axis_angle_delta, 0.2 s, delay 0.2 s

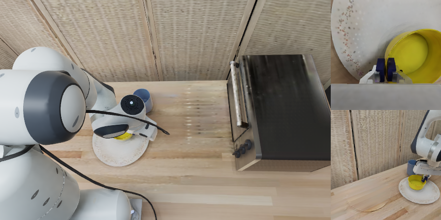R 324 -43 49, 7 20 -98, 34 92 21, 4. Camera -1 -250 919, 44 7 -89, 3 -100 -6

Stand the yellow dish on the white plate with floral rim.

position: 0.7 -0.4 -0.6; rotation: -0.68 0.47 0.56 0.5; gripper: 0.0
